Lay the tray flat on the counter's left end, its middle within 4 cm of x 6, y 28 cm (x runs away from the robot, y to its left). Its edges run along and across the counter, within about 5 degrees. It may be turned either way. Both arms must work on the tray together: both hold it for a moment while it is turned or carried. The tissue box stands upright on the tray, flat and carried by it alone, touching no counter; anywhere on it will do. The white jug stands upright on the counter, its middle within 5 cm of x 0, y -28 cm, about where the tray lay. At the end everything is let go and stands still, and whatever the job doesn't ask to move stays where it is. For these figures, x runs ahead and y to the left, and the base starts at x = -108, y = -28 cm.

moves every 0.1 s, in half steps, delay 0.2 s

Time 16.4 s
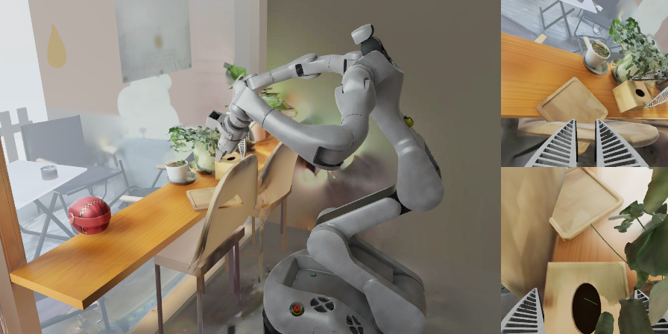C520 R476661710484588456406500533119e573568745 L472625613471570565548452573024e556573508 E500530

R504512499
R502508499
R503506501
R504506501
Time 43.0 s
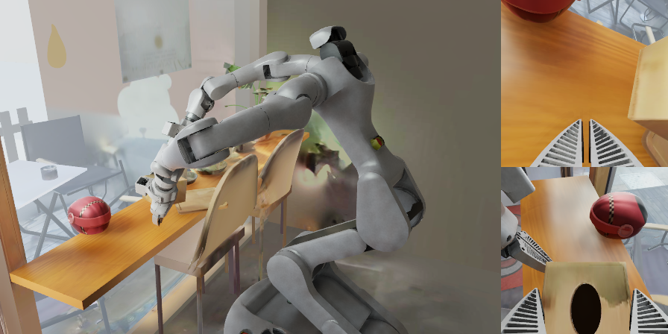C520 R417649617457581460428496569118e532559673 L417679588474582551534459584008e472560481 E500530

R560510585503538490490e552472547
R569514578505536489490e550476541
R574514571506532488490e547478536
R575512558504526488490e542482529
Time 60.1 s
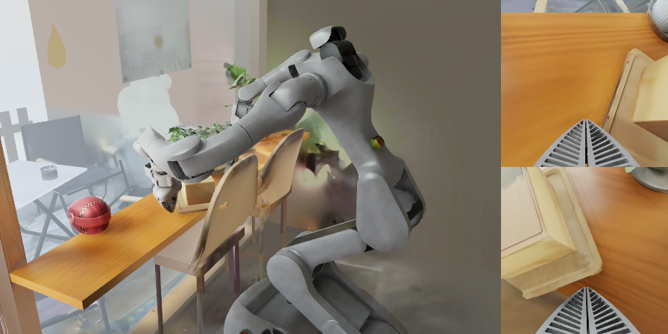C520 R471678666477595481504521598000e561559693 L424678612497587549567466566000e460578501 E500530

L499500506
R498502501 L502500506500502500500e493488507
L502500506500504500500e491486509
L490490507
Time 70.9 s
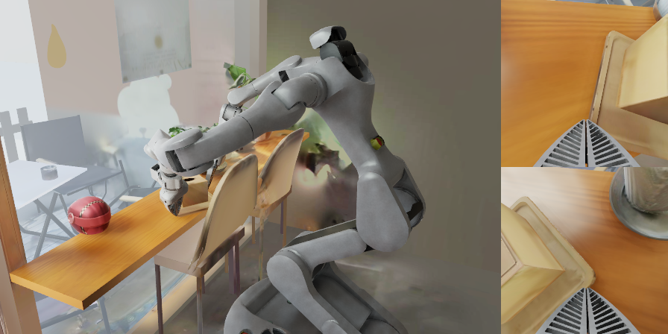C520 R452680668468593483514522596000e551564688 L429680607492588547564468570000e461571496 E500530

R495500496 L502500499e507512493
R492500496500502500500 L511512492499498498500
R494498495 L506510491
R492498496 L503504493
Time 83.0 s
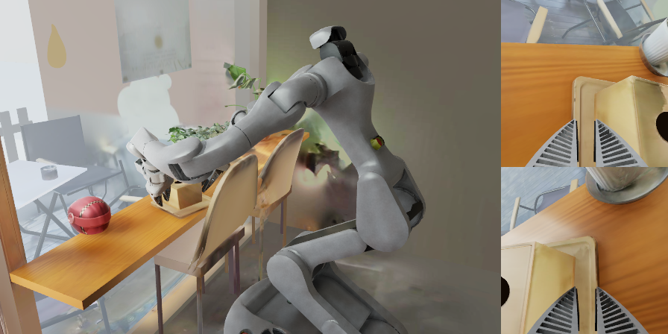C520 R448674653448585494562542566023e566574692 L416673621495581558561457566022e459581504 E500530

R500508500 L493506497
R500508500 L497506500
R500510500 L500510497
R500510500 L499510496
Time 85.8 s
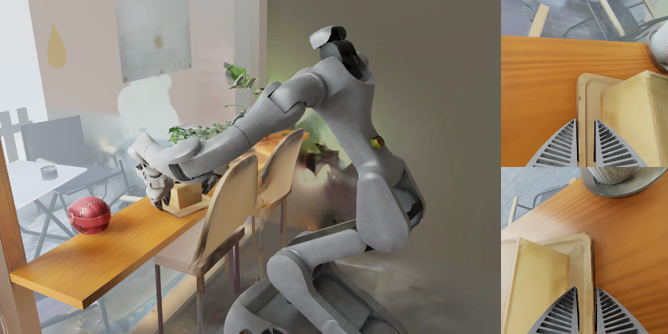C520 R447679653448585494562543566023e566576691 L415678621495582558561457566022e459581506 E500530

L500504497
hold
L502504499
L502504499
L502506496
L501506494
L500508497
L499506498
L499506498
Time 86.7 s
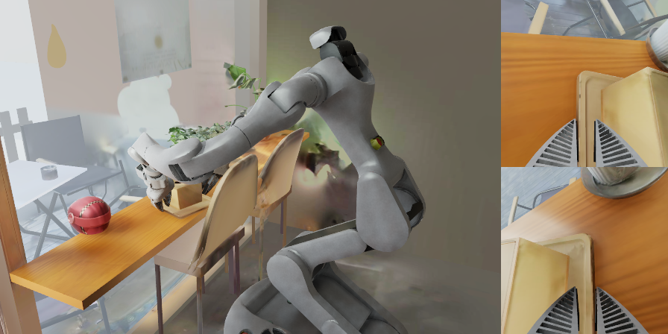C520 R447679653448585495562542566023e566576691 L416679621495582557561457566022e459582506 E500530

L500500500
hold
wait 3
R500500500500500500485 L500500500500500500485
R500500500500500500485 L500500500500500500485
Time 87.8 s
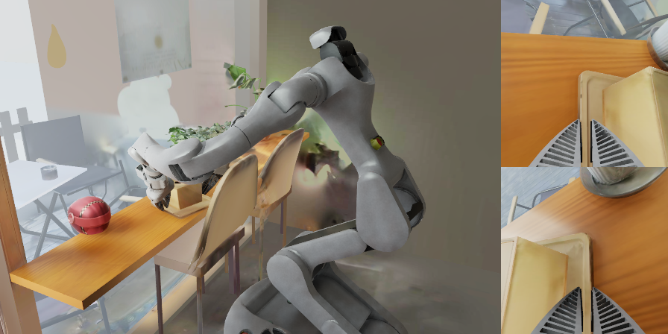C520 R447680653448585495562542566012e566576691 L416679621495582557562458567012e459582506 E500530

R497500500500500500504 L502500503502500499504
R496500498 L503500505
R495498496 L503500505
R495500493 L506500505
R495500493 L507500507
R500500500 L500500500
L500500500
R506500505
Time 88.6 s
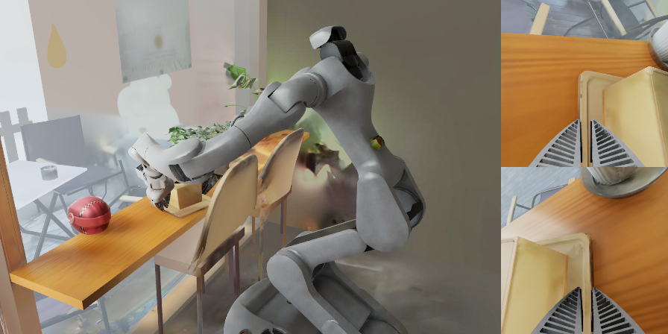C520 R447680653448585495562542566012e565576691 L416679621494582557561458567012e459582505 E500530

R503500505
R502500503
hold
hold
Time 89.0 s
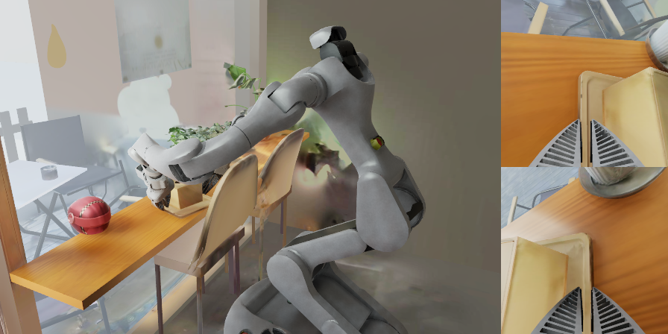C520 R448679654448585495562542566012e566576691 L416679621495581558561457566012e459582505 E500530

R498500501 L500500500
R497500500 L502500503
R495498496 L503500505
R494498495 L505498507
R493498493 L509498509
R491496491 L510496510
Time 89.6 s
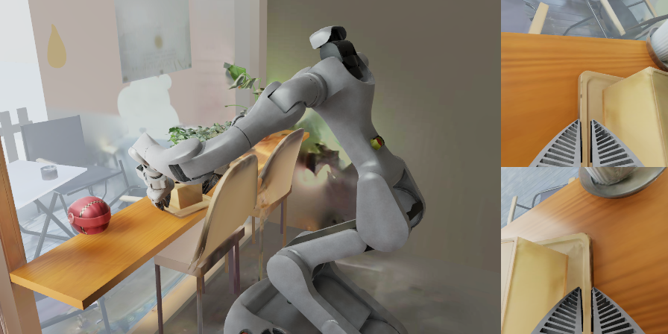C520 R448680654448585495562542566012e566576691 L416679621495582557561457566011e459582506 E500530

R491494491 L511494512
R491492491 L514490512
R491484491 L514484512
R491478491 L512478514
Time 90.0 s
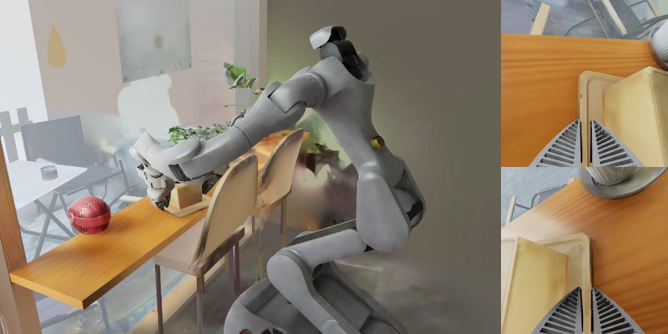C520 R448680654448586495562541566012e565576691 L416679621494582556562459567011e459582506 E500530

R490474492 L512476514
R490474492 L511474512
R491478491 L511478512
R491482491 L514484512
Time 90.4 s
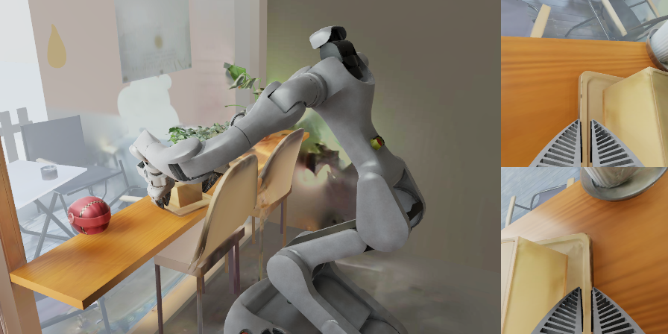C520 R448678654449586496563541566012e565575691 L416677621494583556561459567011e459581505 E500530

R491486491 L514488512
R491488491 L512490511
R491490491 L512492511
R491490491 L514492512
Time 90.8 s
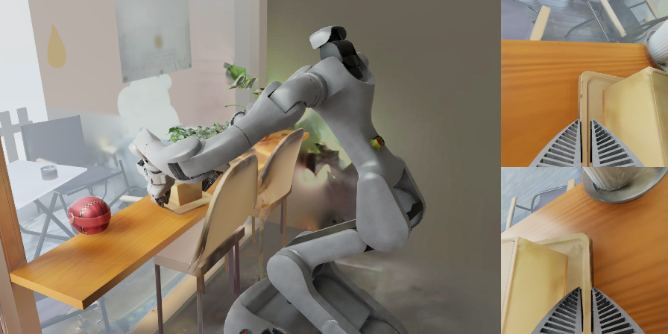C520 R448676654449586496563541566012e565574692 L416676621493583556561459567011e459581505 E500530

R491490491 L514492512
R491490491 L512492511
R491490491 L512492511
R491490491 L514492512
R491490491 L514492512 B499504506
R491490491 L512492511 B498509511
R491490491 L512492511 B497513516
R492490491 L514492512 B496517519
R492490491 L513492513 B495518520
R492490491 L512492511 B495519520
R492490491 L512492511 B495519520
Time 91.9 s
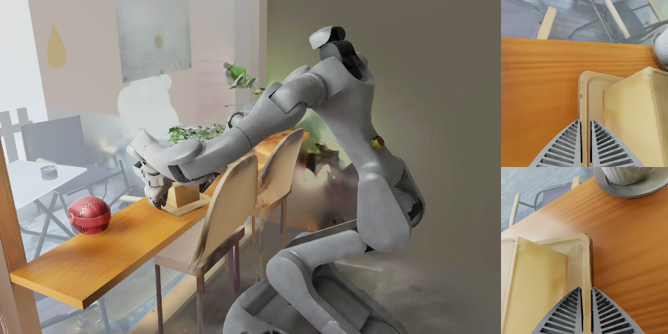C520 R445676648449586494561541568012e561574690 L414676615492583556560459569011e460581500 E500530

R492490491 L513492513 B494519520
R492490491 L513492513 B494519520
R492490491 L512492512 B493519520
R492490491 L512492512 B493519520
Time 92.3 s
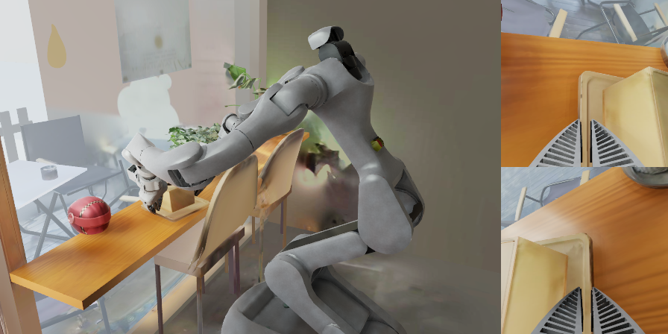C520 R440676640449586492558541570012e555574686 L410676605490583555557459571011e461581492 E500530

R492490491 L513492513 B493519520
R492490491 L512492514 B493519520
R492490491 L512492514 B493519520
R492490490 L511492512 B494519520
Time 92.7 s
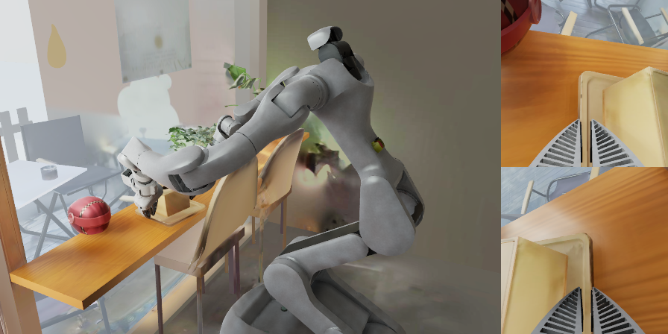C520 R436676631450586490556541572012e549574681 L408676595488583555554459574011e463581484 E500530

R493490490 L511492512 B494519520
R493490490 L512492514 B494519520
R493490490 L512492514 B493519520
R493490490 L512492514 B493519520
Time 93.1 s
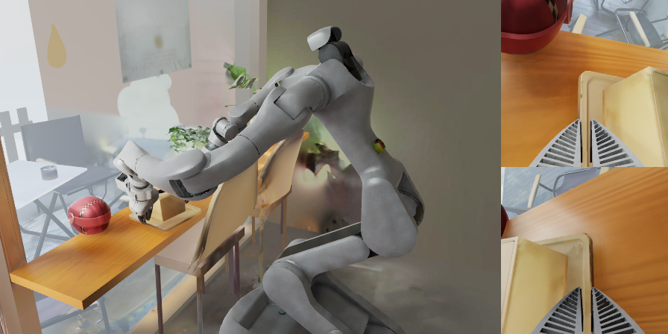C520 R432676622450586488553541574012e543574677 L406676585485583554551459576011e465581476 E500530

R493490490 L511492514 B493520520
R493490490 L510492513 B493520520
R493490490 L510492513 B493520520
R493490490 L511492515 B493520520
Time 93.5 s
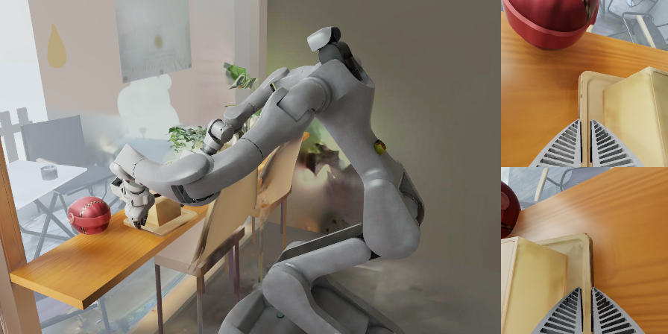C520 R429676613450586486550541576012e538574672 L404676575483583554548459578011e468581469 E500530

R493490490 L511492515 B496520517
R493490490 L511492515 B500520515
R494490490 L511492515 B503520513
R494490490 L511492515 B505520512
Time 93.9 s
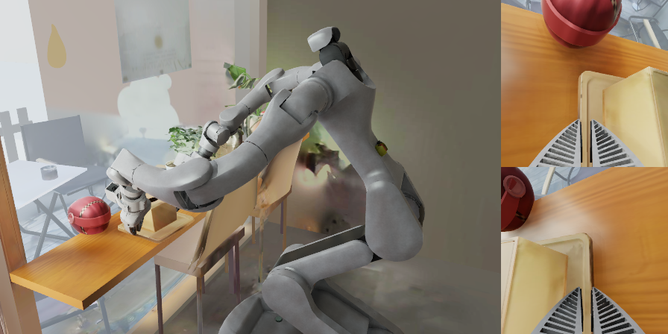C520 R426676604451586485547541578012e533574667 L402676565481583553545459579011e470581461 E500530

R494490490 L510492513 B506520512
R494490490 L510492513 B508520512
R494490490 L510492515 B508520512
R494490489 L510492515 B509520511
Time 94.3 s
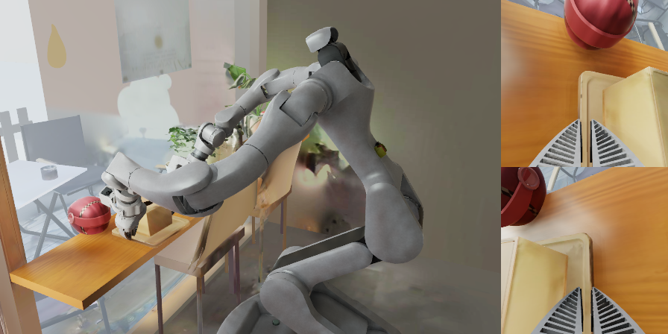C520 R423676596451586483545541579012e528574662 L400676557480583553543459580011e470581455 E500530

R494490489 L510492515 B509520511
R494490489 L510492516 B509520511
R494490489 L510492516 B509520512
R494490489 L509492514 B509521512
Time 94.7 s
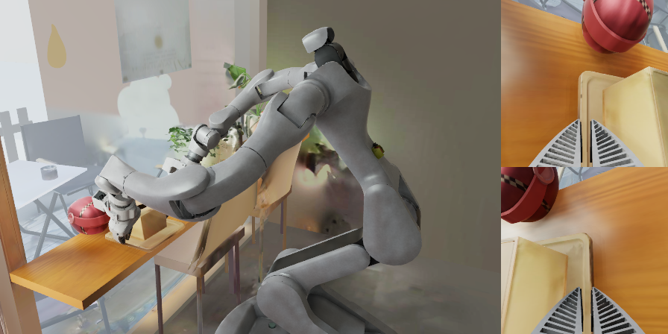C520 R419676590452586482543541580012e522574658 L397676550479583552541459581011e469581450 E500530

R494490489 L509492514 B510521512
R494490489 L510492516 B510521512
R494490489 L510492516 B510520512
R494490489 L509492516 B510520512
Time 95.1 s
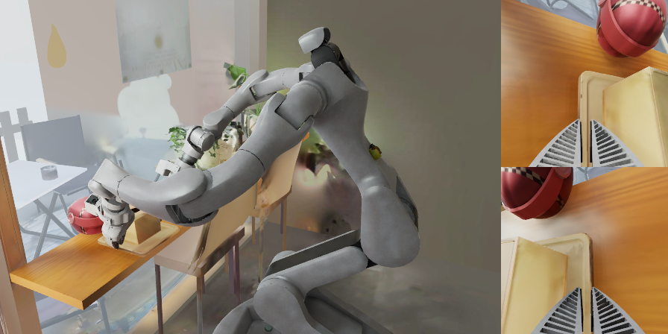C520 R415676583452586481541541581012e516574654 L393676543478583552539459582011e468581444 E500530

R494490489 L509492516 B509520511
R494490489 L509492516 B509520511
R495490489 L509492514 B509520511
R495490489 L509492516 B510520511
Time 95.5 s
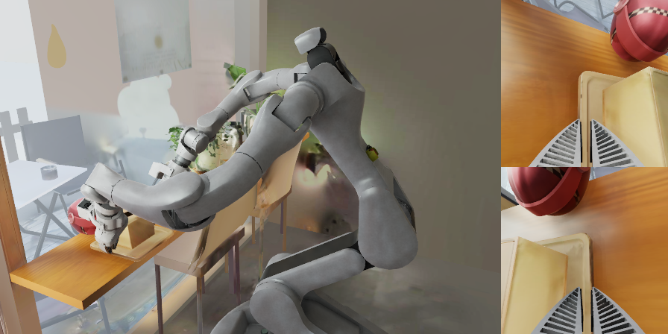C520 R411676577453586480539541582012e511574650 L391676536476583551538459583011e467581439 E500530

R495490489 L509492516 B510520512
R495490489 L509492516 B510520512
R495490489 L509492516 B510520512
R495490489 L509492516 B509520511
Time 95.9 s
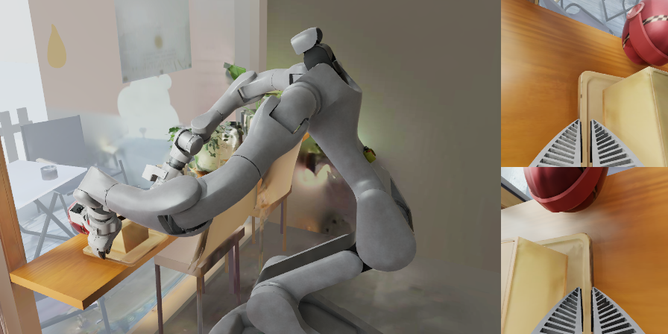C520 R407676570453586479537541583012e505574645 L387676528475583551536459584011e467581433 E500530

R495490489 L509492516 B509520511
R495490489 L508492514 B509520511
R495490489 L508492516 B510520512
R495490489 L508492516 B510521512
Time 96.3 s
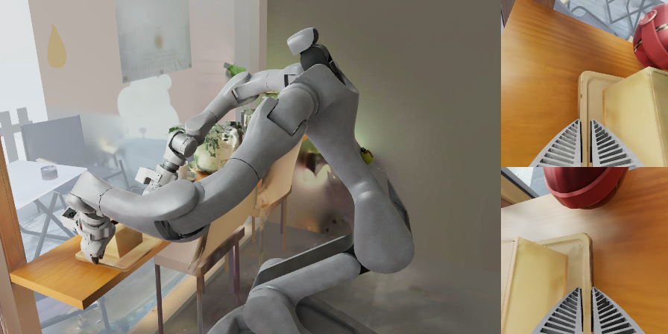C520 R403676564454586478536541584012e500574641 L385676522474583550534459585011e466581428 E500530

R495490489 L508492517 B510521512
R495490489 L508492517 B510521512
R495490489 L508492517 B508516508
R495490489 L508492517 B506511505
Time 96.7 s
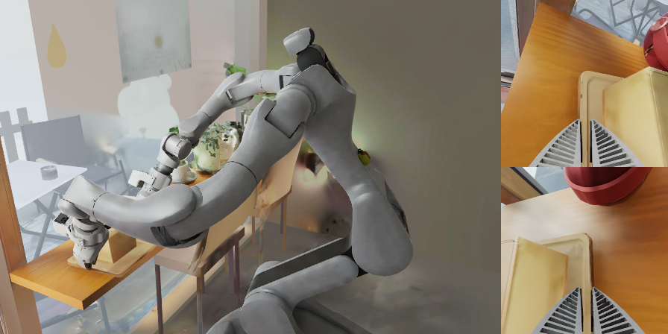C520 R399676556454586477534541585012e494574635 L382676514473583549532459586011e465581422 E500530

R495490489 L507492515 B504506502
R495490489 L508492517
R495490489 L508492517
R495490489 L508492517
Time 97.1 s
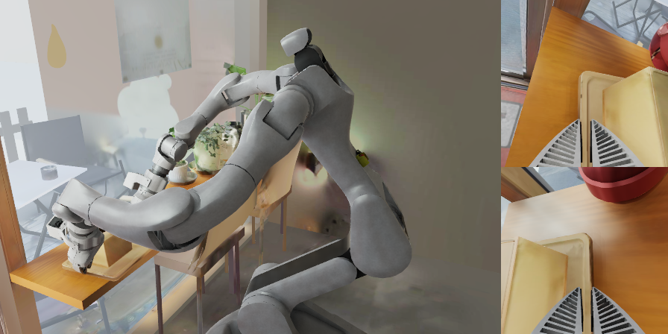C520 R397676552454586476533541585012e491574632 L380676509472583549531459586011e465581419 E500530

R495490489 L508492517
R494490483 L505492515
R493490477498502500500 L503492514504504499500
R487490470498504502500 L496492509504506499500
R484492465498506502500 L492492508504508499500
R481494467496506501500 L488494511504508499500
R476496473496506501500 L483494516506508499500
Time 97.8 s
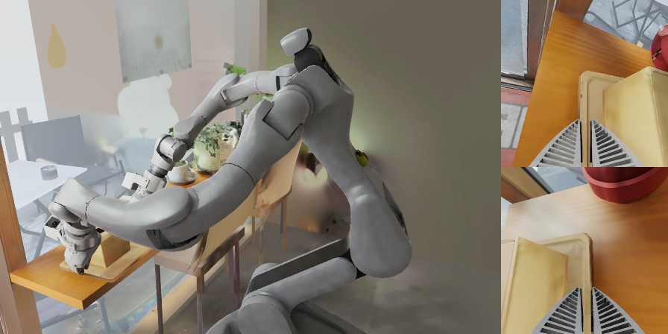C520 R396676550454586478534540585012e489575630 L379675508473583549532460586011e464580420 E500530

R472496475497506503500 L482494518505510497500
R470496476497506503500 L480494519505510497500
R479492480 L490488521506506499500
R478492484 L489488525506504499500
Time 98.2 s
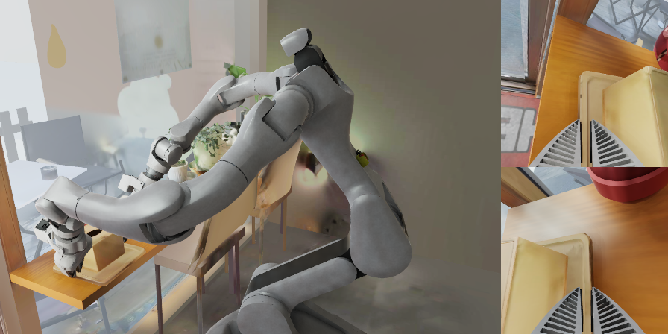C520 R393676548453586480538540583012e487576627 L374676506475583550536460585011e460578423 E500530

R474494485498502500500 L485494526506506499500e474480522
R470496484e479496480 L479494527506506499500e468476530
R469494480497502503500 L471484525506504501500
R477492480 L479480527506504501500
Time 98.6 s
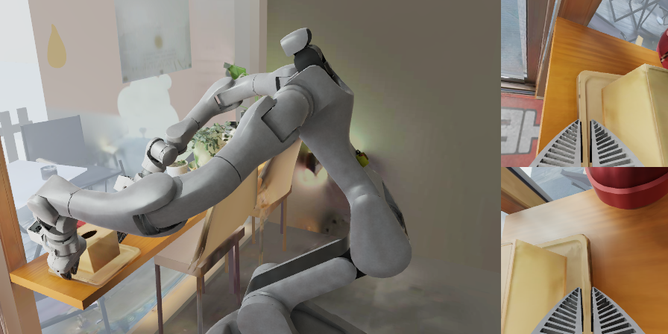C520 R389677548453586481541540582012e484577625 L371678506477583550538460584011e456576426 E500530

R480496482 L482486529508504498500
R476498483496500501500 L480492529508504498500
R482498482 L486492528506504499500
R490496482 L495490524506504501500
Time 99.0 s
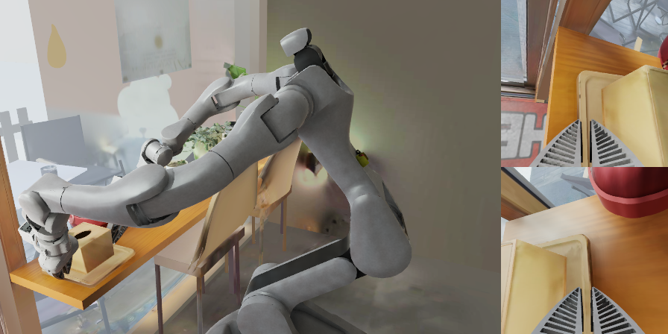C520 R384678548452586483542540582011e482577622 L365678506478583551539460583010e452573431 E500530

R498498482 L501494522506502501500
R501500485 L502496518
R503500487 L503500514e493492506
R504500491 L502500510e492490508
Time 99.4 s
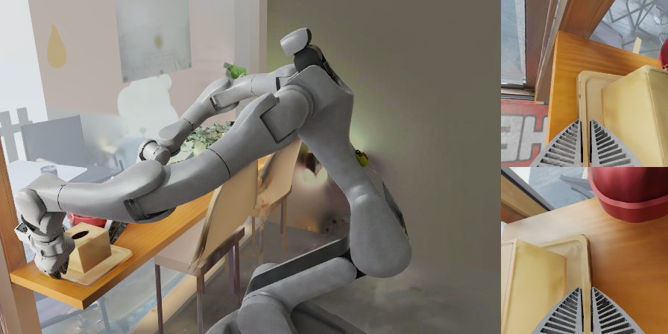C520 R383678548452586483542540581011e481577621 L363678507478583551540460582010e450572434 E500530

R505500493 L497494505
R505500495 L497494503
R506502499 L496496501
R505502497 L495496503
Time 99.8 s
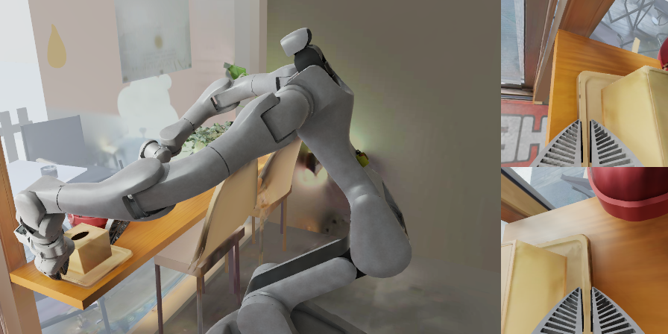C520 R383678548452586482542541581011e482578622 L363679507479582553540458582010e449571434 E500530

R503502497 L495498503
R503502495500500500514 L495498503500500500514
R503502495500500500514 L497498503500500500514
R502504498500500500510 L497498503500500500510
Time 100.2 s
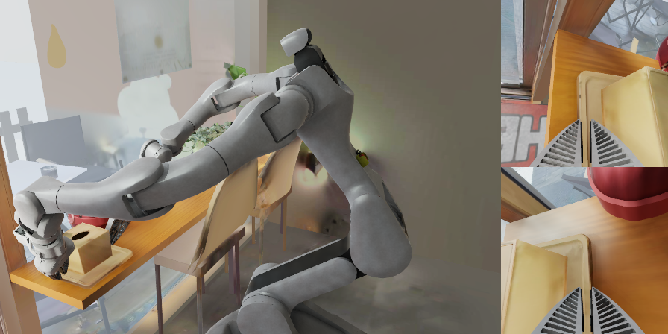C520 R384678548451585481541542581011e483578622 L363679507479582553540457581010e449570435 E500530

L500502500
hold
hold
hold
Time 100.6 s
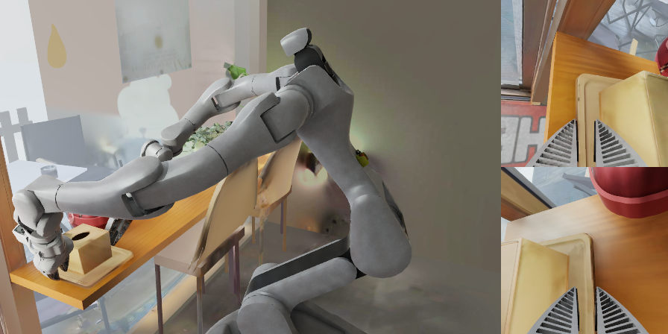C520 R384678547452585481541542581023e483578622 L363678507479582554540457581022e448570435 E500530

R498488502 L500490498
R500474502 L500476498
R503446514500496502507 L499450488500502502500
R503422524501492504507 L502430479
R508406545501486506518 L503420458503504503500
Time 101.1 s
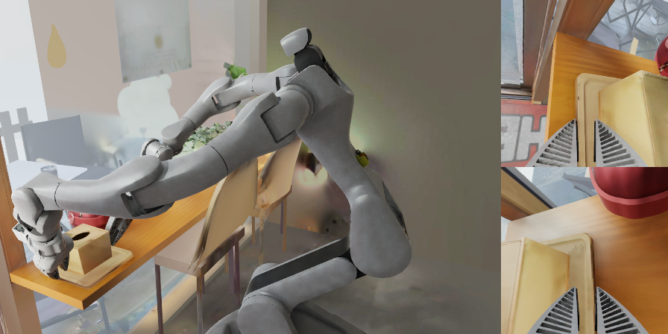C520 R385676548452585481541541581024e483576624 L363676507479582553541458581022e449569434 E500530

R513400559502480508515 L506420445503504503500
R514398571503476512524 L507422431503504505500
R519402576505476511517 L508424426503506505500
R521404577504476509524 L508428425501506506500e528446459
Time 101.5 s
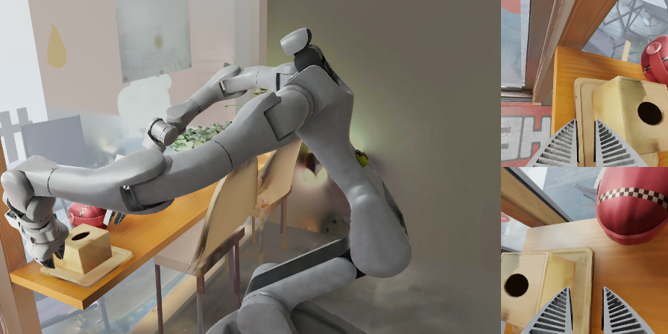C520 R387659556450583476530542586045e490567633 L365661499480581555544457579022e453562426 E500530

R519404578502476510517 L508428426501506504500e527444465
R519404578503476512525 L499414429504506507500
R521404577505476511518 L501416428504506507500
R523402577504476509525 L509424428503504505500
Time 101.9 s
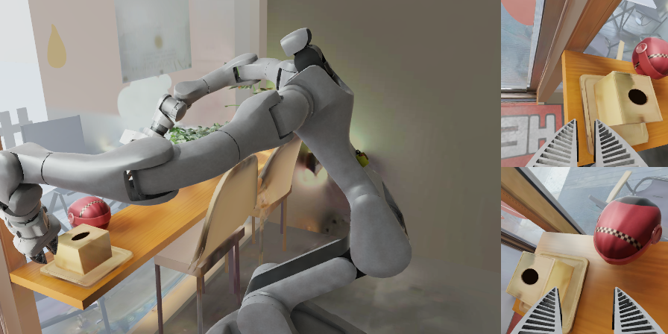C520 R391644568450581470514542590071e501558643 L368651487481580557548457576022e458554419 E500530

R519400578504476509517 L509424428503504505500
R518410572504478509521 L508432435501506504500
R519418566502480510514 L506436441501506504500
R514440546501486506512 L500450461503502505500
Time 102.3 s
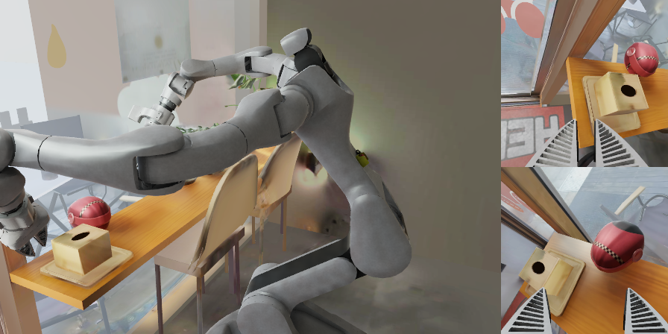C520 R396624584450578462493539592105e512552647 L370635471481578559554458573022e464547413 E500530

R509460533501492504506 L496464474
R505478513 L499484488
R501490506 L499492496
R500494502
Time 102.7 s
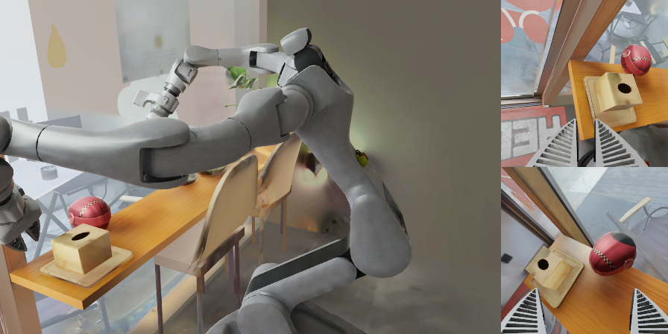C520 R398615592451577459483538591119e515550649 L371627464480577561556458572022e467543411 E500530

R500494500
R502494500
R502494500
hold
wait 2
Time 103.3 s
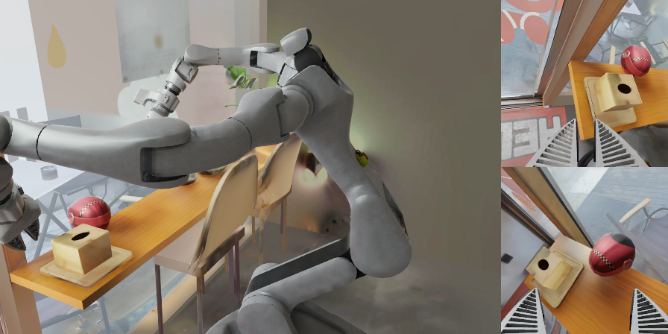C520 R398614593450576459483538591119e516550649 L371626463480577561556458572022e467543411 E500530

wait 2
B503497495
B504492490
B504487485
B504483484
B504480482
B504478482
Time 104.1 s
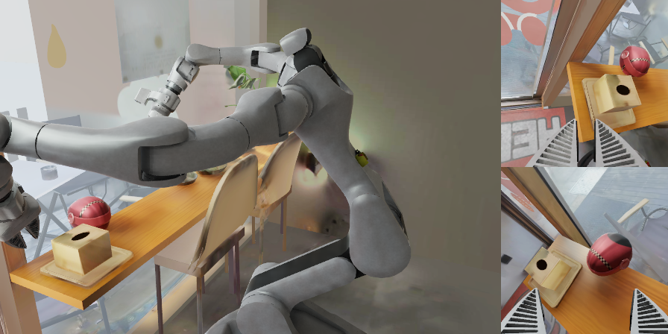C520 R399614596450576459484538591119e517550650 L370626467481577561557458571022e465543413 E500530

B504478482
B504478482
B504478482
B505478483
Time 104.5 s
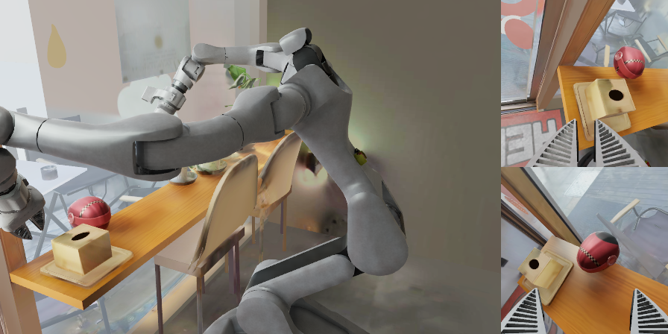C520 R402614605448576461487538592119e522550655 L368626477483577561559458569022e462543420 E500530

B505478482
B505478482
B504478482
B504478482
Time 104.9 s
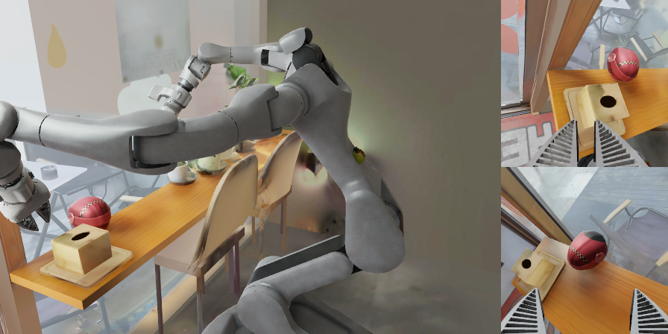C520 R406614614447576463490538592119e527550660 L367626487485577562562458567022e459543427 E500530

B504478483
B504478482
B504478482
B505477482
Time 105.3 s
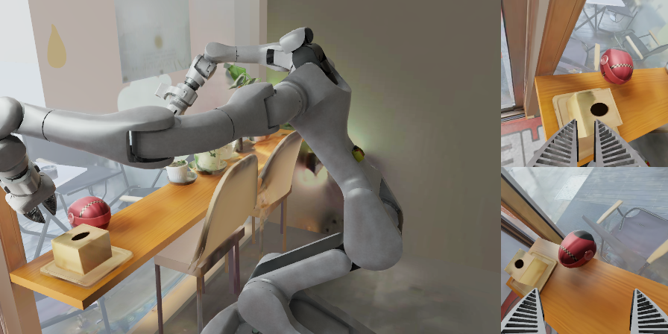C520 R409614623446576465493538592119e533550665 L367626498487577563564458565022e456543435 E500530

B505477482
B505478482
B505478482
B504478482
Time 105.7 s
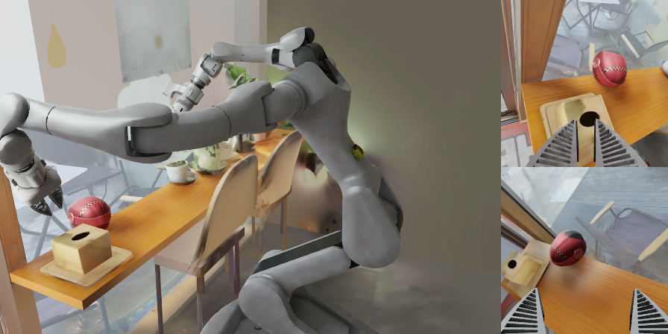C520 R414614632445576467497538593119e538550670 L367626509489577563566458562022e454543442 E500530

B504478482
B504478483
B504478482
B505478483
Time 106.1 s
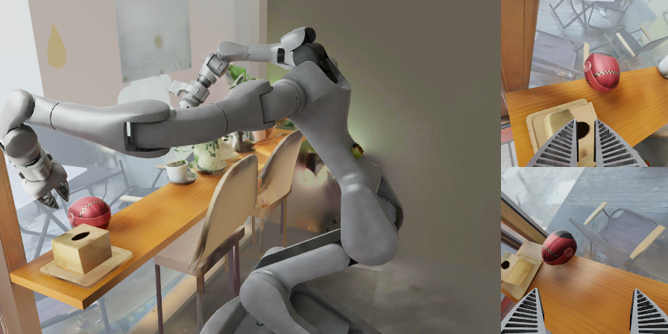C520 R417614640444576468499538593119e543550674 L367626518491577563568458560022e452543449 E500530

B505478482
B505478482
B505478482
B505478482
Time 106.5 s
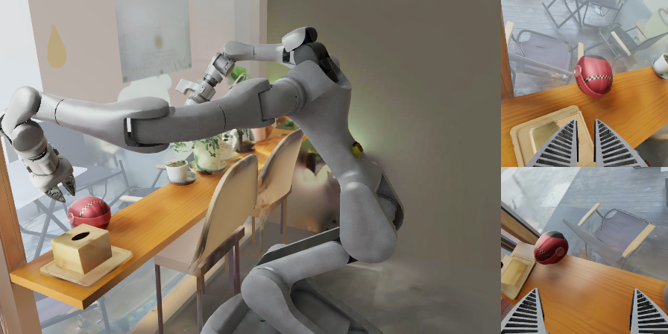C520 R422614649443576470503538593119e549550678 L367626529493577564570458558022e450543457 E500530

B505478482
B505478483
B504478482
B504478483
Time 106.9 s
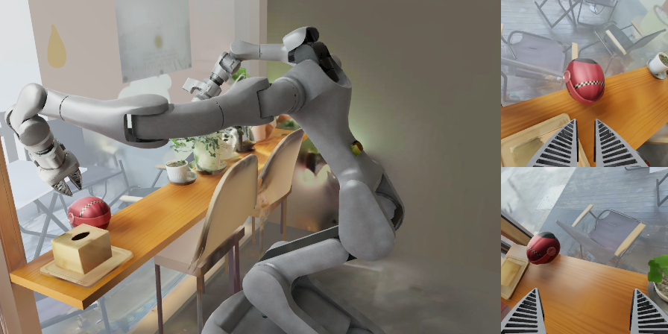C520 R427614658442576472506538592119e555550682 L368626539496577564572458555022e448543465 E500530

B504478482
B505478482
B505478482
B505479482
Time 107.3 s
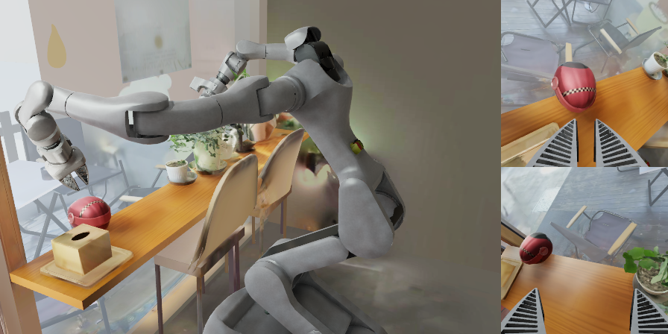C520 R433614667441576475509538592119e562550687 L369626551498577564574458552022e446543473 E500530

B505479482
B505479482
B505478482
B505478482
